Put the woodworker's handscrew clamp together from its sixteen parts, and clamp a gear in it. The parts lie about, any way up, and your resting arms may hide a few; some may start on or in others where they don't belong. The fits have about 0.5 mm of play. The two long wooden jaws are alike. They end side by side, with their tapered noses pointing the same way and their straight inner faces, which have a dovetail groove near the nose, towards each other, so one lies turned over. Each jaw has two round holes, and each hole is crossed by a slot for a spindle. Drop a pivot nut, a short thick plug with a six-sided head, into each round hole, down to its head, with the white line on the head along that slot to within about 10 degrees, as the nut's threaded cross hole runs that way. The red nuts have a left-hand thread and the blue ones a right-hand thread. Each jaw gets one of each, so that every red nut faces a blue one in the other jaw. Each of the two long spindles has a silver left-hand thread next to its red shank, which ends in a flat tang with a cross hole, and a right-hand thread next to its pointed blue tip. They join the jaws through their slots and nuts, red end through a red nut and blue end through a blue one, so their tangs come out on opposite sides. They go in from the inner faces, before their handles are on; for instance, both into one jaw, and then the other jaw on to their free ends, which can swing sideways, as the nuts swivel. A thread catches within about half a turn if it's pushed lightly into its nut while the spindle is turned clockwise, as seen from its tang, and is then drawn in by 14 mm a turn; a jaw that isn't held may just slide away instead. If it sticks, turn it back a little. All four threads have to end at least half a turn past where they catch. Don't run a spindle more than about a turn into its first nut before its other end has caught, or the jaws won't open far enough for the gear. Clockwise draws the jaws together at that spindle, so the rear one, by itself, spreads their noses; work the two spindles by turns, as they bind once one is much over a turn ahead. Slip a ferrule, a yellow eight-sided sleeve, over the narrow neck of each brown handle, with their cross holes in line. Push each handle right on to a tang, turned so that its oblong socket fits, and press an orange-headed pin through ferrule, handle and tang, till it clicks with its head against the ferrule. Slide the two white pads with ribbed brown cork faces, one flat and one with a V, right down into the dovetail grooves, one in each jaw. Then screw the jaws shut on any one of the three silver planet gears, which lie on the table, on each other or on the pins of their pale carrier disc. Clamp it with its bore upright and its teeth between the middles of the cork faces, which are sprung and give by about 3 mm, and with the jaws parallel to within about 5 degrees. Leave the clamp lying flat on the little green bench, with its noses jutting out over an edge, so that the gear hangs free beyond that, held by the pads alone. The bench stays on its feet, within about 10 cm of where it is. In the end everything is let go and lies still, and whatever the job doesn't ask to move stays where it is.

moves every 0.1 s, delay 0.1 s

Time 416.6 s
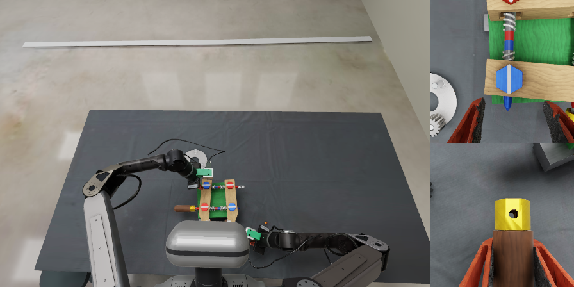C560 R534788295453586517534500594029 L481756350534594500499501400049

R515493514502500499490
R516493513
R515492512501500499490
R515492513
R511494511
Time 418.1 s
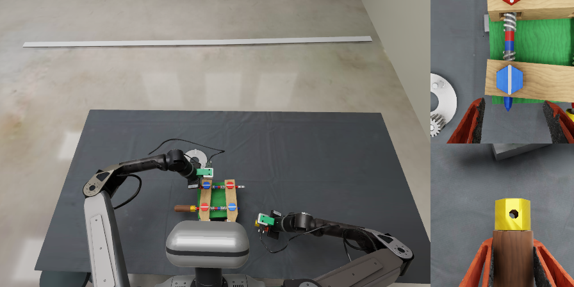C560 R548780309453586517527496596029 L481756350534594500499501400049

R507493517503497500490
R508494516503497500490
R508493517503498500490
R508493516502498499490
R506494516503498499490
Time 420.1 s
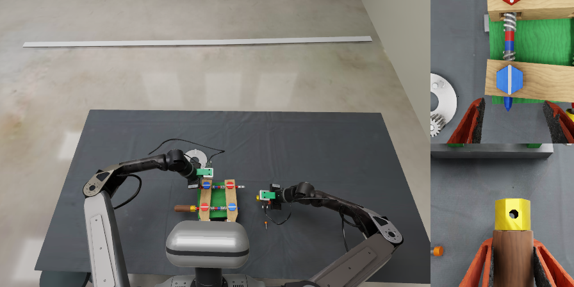C560 R550775337450585518505482598029 L481756350534594500499501400049

R490497512501498500490
R491498510
R492498510
R493498508
R494498508501499500490
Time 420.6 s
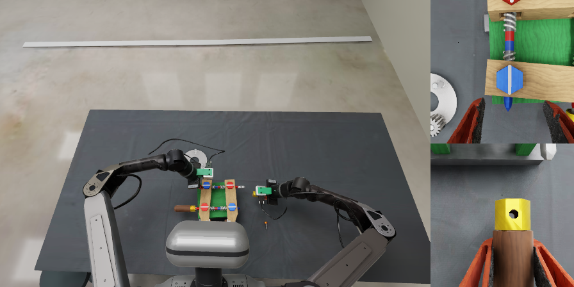C560 R546775342450585518503482598029 L481756350534594500499500400049

R495498507
R495498507
R495497506
R496497504
R497498504500499500490
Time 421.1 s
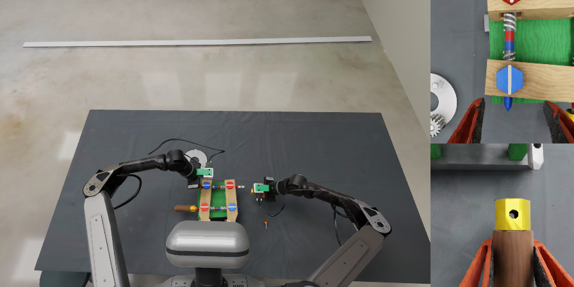C560 R544775345450585518503481598029 L481756350534594500499500400049

R497498504
R497498505
R497498504
R498498504501499500490
R498497503
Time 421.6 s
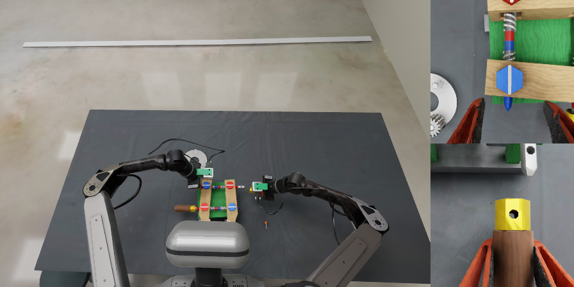C560 R543775347449584518502481598029 L481756350534594500499500400049

R498497503
R498498503
R498498503
R498498503
R498498503
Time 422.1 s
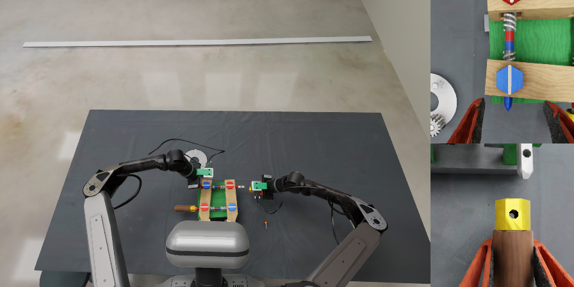C560 R542775348449584518501480598029 L481756350534594500499500400049

R498498503
R498498503
R498497503
R498497503500499500490
R498498503
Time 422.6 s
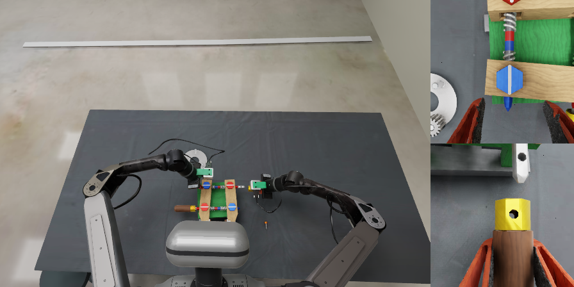C560 R542775349449584518501480598029 L481756350534594500499500400049

R498498503
R499498502
R500498501
R500497501
R500497501
R501498501
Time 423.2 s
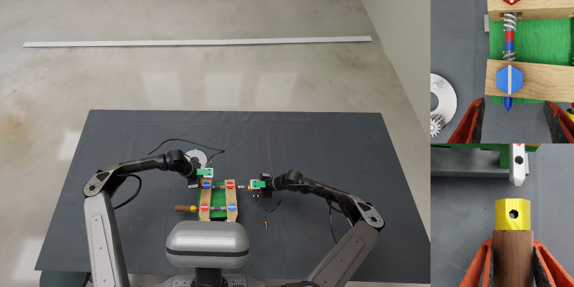C560 R541775350449584517500480598029 L481756350534594500499500400049

hold
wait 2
L502505501
L503509501
L504511500
L504513499
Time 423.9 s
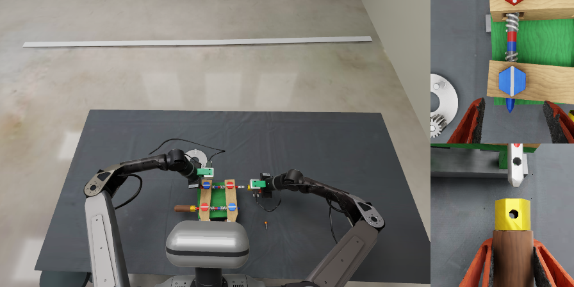C560 R541775350449584517500480598029 L481757350534594501499501400049

L504511499
L504510499
L504509499
L504509499
L503508500
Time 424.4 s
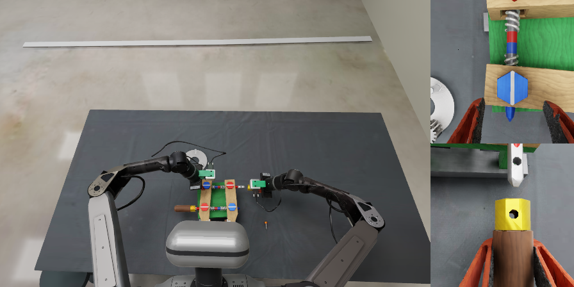C560 R541775350449584517500480598029 L482761350533594500499501400049

L503508499
L503507499
L503506499
L503506500
L502506499
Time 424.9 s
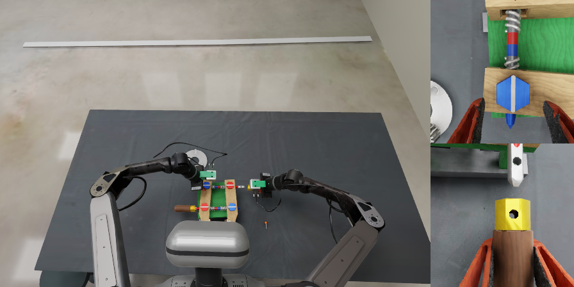C560 R541775350449584517500480598029 L483763350533594500499501400049

L502506499
L502505499
L503505499
L503505499
L502505499
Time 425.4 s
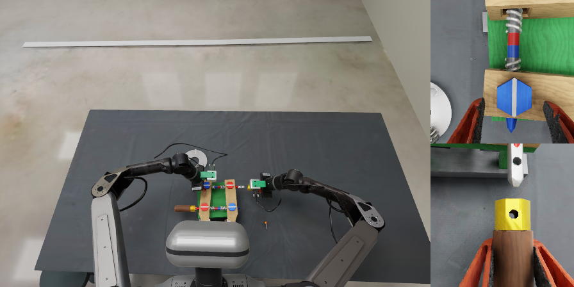C560 R541775350449584517500480598029 L484765350533594500499501400049

L502505499
L502505499
L502505499
L502505499
L502505499
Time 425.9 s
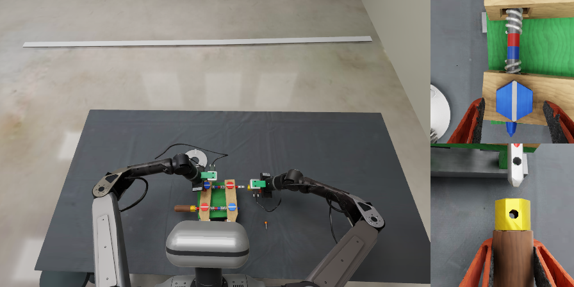C560 R541775350449584517500480598029 L484766350533594500499501400049

L503505499
L502504499
L502503499
L501503499
L501503499500500499460
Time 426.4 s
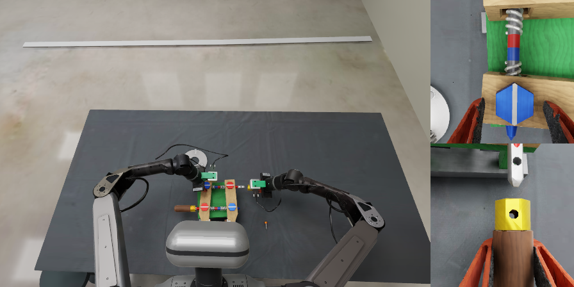C560 R541775350449584517500480598029 L485767350533594500499501400049

L501503499500500499460
L500502499500500500464
L500502499500500500468
L500501499500500500468
L500501500500500500468
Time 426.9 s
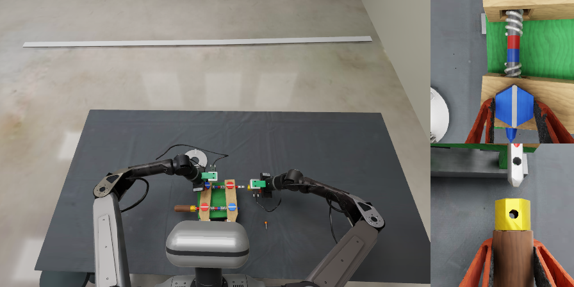C560 R541775350449584517500480598029 L485767350534594500499501400032

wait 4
R499500500498500500490
R498500500495500500490
R496499501494499499490
R494498502494499500490
R494498502494499500490
R495499501493499500490
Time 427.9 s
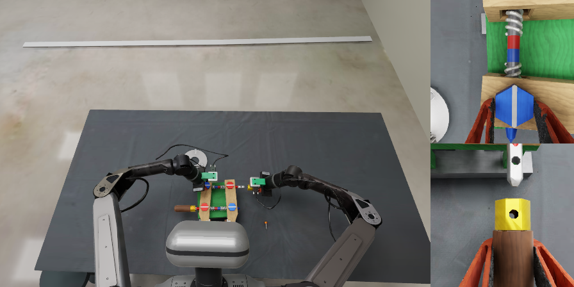C560 R541775350450586510500489599029 L485767350534594500499501400032

R495499501493499500490
R494498502494499500490
R495498501497499500490
R496499500
R498500499
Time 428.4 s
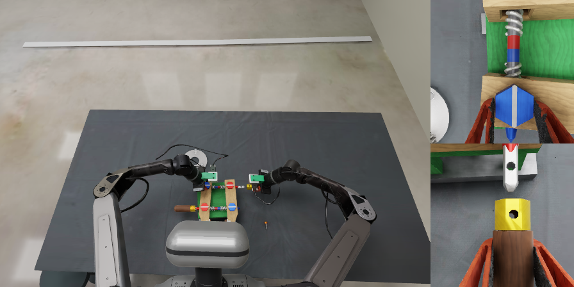C560 R540775350450586502500498600029 L485767350534594500499501400032

R498500499
R498500499
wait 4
R499500500501500501490
R497501499502499502490
R497501500
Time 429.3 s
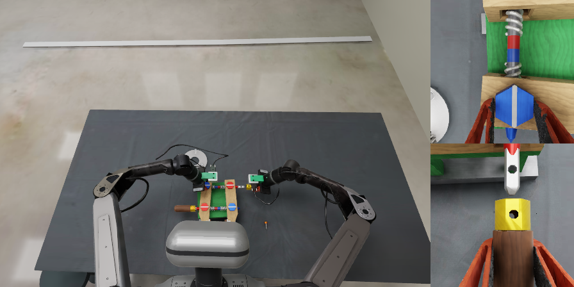C560 R539774350449586502499497600029 L485767350534594500499501400032

R496500500500498501490
R496500500503499500490
R496500499506502499490
R495500498507502500490
R497501498507502502490
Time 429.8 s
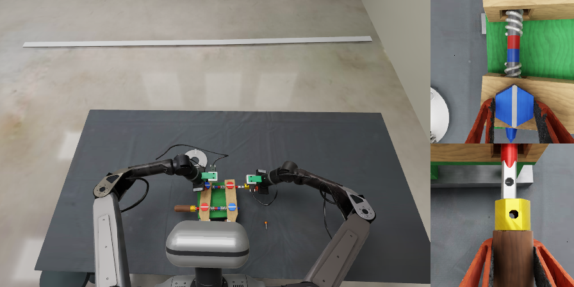C560 R537774351450586507498491600029 L485767350534594500499501400032

R499501499498501503490
R499501500490499503490
R498500502486499501490
R495498502486498499490
R494496503496499498490
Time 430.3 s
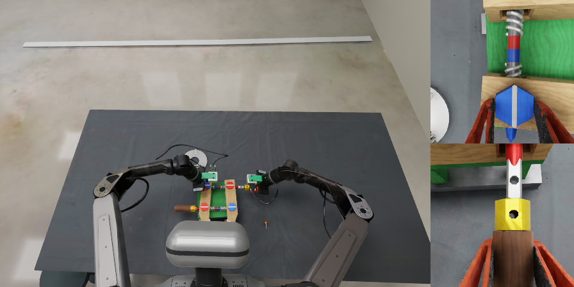C560 R537775350447585496498503600029 L485767350534594500499501400032

R494496503505501498490
R496498499507501500490
R497500499506502502490
R498501499504502502490
R501502498503501501490
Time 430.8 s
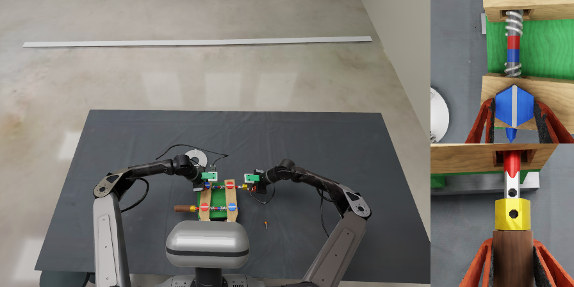C560 R535775350449586500499499600029 L485767350534594500499501400032

R501501500
R500501500501500502490
R499501500
R499501501
R500501501500500501490
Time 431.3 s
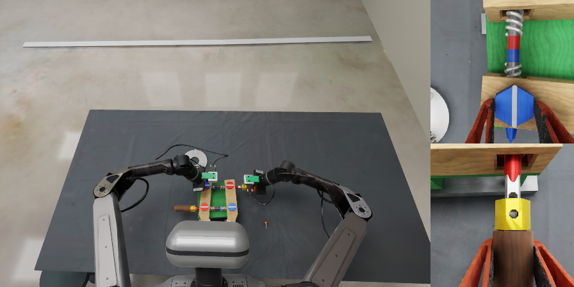C560 R534775350448585502498496600029 L485767350534594500499501400032

R498500500
R497498500500501499490
R497499500
R497499500
hold
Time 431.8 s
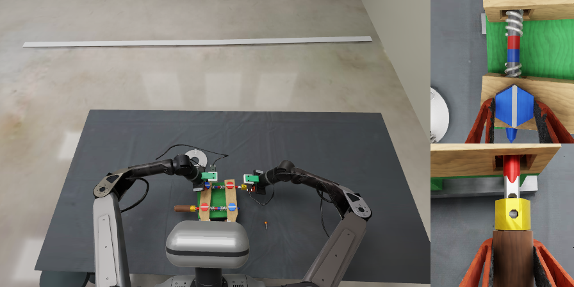C560 R534775350448586502499497600029 L485767350534594500499501400032

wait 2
R497500500500499502490
R496502500500498503490
R496503500500499503490
R497502500
R496501500
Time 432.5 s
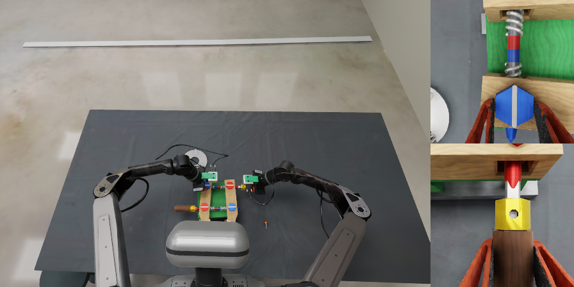C560 R533775350447584502497496600029 L485767350534594500499501400032

R496500500500501500490
R495499499
R495499499
R495500499
R495501499500501500490
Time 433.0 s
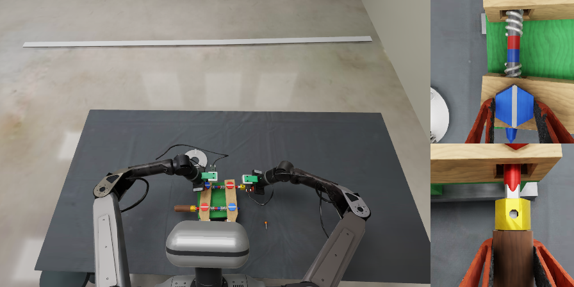C560 R532775350447585502499496600029 L485767350534594500499501400032

R494501499
R494501499500500501490
R495501499
R495501499
R494501500500500502490
R493501500500499503490
R493501501501499503490
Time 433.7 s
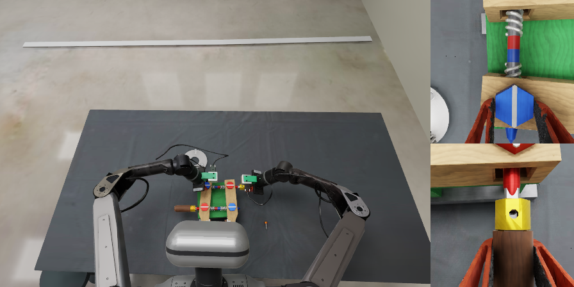C560 R531775350447585503499496600029 L485767350534594500499501400032

R492500500500499503490
R492500501
R492499502500500501490
R492499502
R492499501
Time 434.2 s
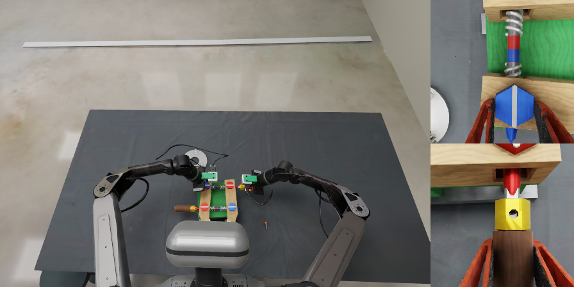C560 R531775350447585502499497600029 L485767350534594500499501400032

R492500501
R492500501
R493500500
R493500501
R493500501
R494499501
R494499501
R494499501
R494499500
R494499500
R495499501
R495499501
R495499501
R495499501
R495499501
R495499501
R494499500501498501490
R494499500501496501490
R494498499501498500490
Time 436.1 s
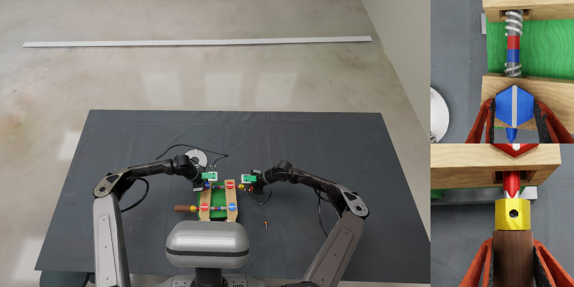C560 R531775351447585502498497600029 L485767350534594500499501400032

R494498498500502498490
R495500499501502500490
R497500498501502502490
R498501498500502503490
R498501499500501505490
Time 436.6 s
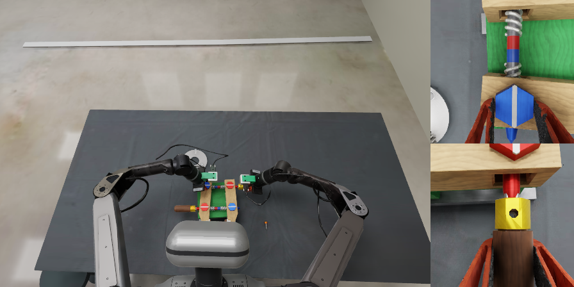C560 R530775351448585503500496600029 L485767350534594500499501400032

R498501501500499505490
R498501500499498504490
R497500500500497501490
R497499500500497498490
R497499499500499499490
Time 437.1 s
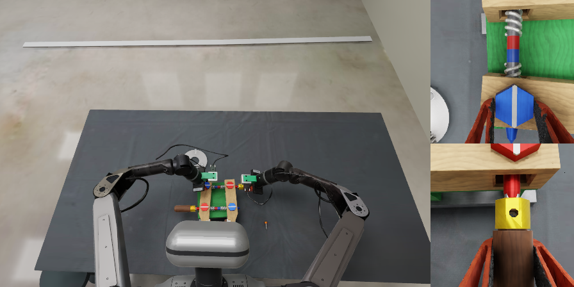C560 R530775351445584502498496600029 L485767350534594500499501400032

R497500498500501500490
R498501499
R498501499
R498501499
R498501499
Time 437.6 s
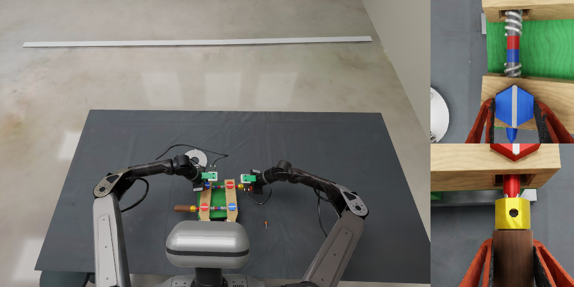C560 R530775351447584502498497600029 L485767350534594500499501400032

R498501498
R498501498
R498501499
R498501499
R498501499
R498501498
R498501499
R498501499
R498501498
R498501499
R498501498
R499501498
R499501499500500501514
R499501498500500501514
R500501498500500500512
R507502498
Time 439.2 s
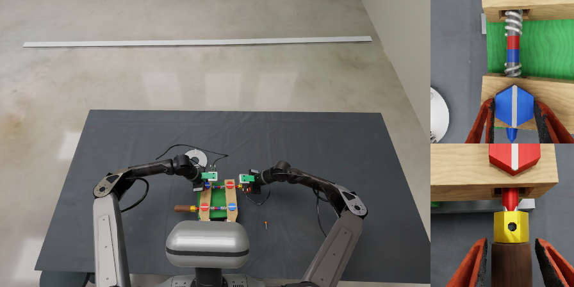C560 R528774351444583503498495600041 L485767350534594500499501400032

R508501500
R506500500
R505500501
R507495500
R508490500
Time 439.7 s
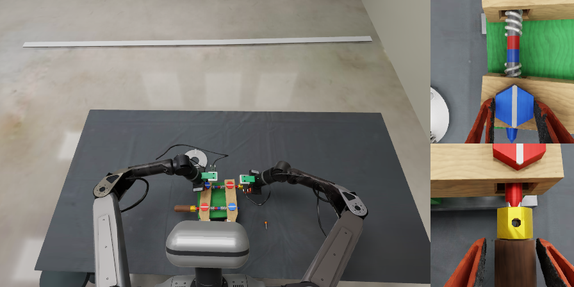C560 R529775350445584502498496600042 L485767350534594500499501400032

R509486500
R510484501
R508488501
R507489499
R506488496500500499500
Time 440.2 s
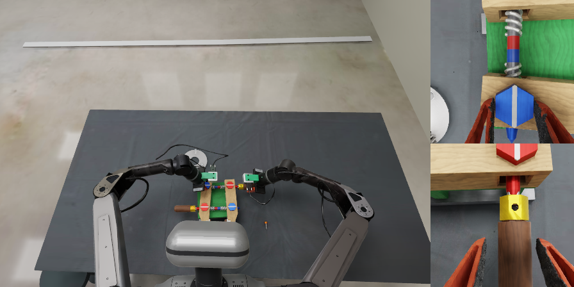C560 R532770350446584502498496600042 L485767350534594500499501400032

R507486495
R508485495500500498500
R508486495
R507485495500500499500
R509490492499500496500
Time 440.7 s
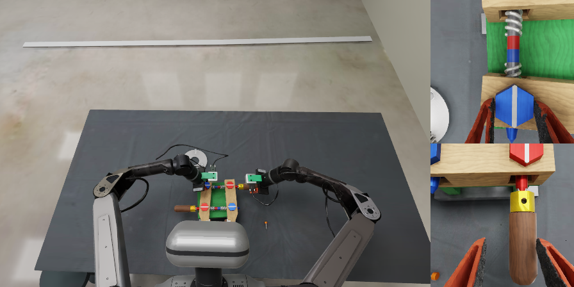C560 R535764346448585501498497600042 L485767350534594500499501400032

R510494490498500494500
R509496489498499494500
R509496489498499494500
R509497489499499493500
R507497493500499495500
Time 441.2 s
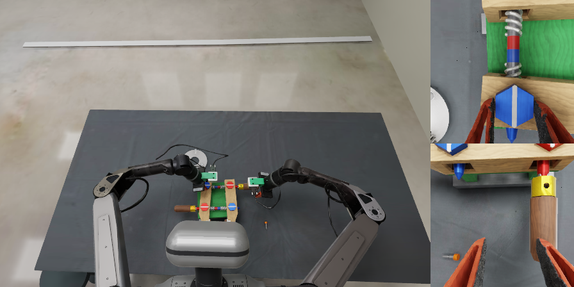C560 R539762340456590497497502600042 L485767350534594500499501400032

R506498492499499496500
R508499490498499494500
R509499488498499493500
R508499489499499494500
R508499489499498494500
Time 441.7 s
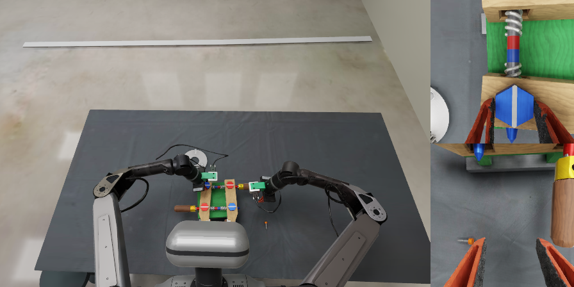C560 R543762335466594493496506600042 L485767350534594500499501400032

R508499490498499495500
R506501490498499494500
R507503489498499493500
R506504488498498493500
R505505488498498493500
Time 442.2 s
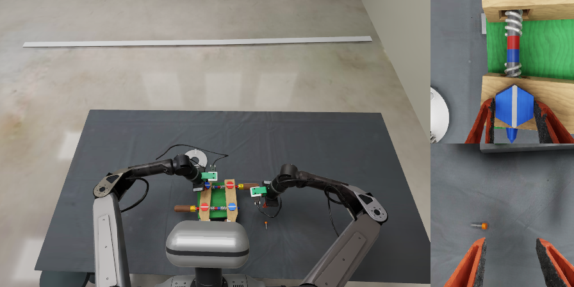C560 R548763329477597489495511599042 L485767350534594500499501400032

R503505488498498493500
R502508489498498495500
R501511490498498496500
R502513490498499496500
R502513490498498497500
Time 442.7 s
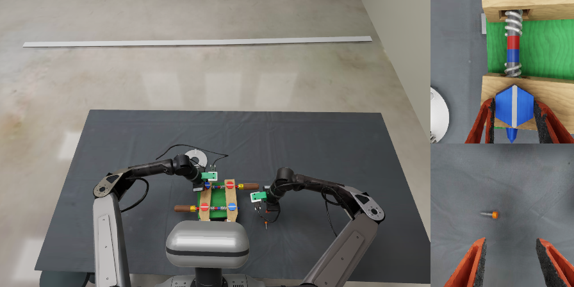C560 R550766325487598485495514599042 L485767350534594500499501400032

R503513490498498497500
R503512491498499497500
R501513493499499498500
R500515496499499498500
R500516496
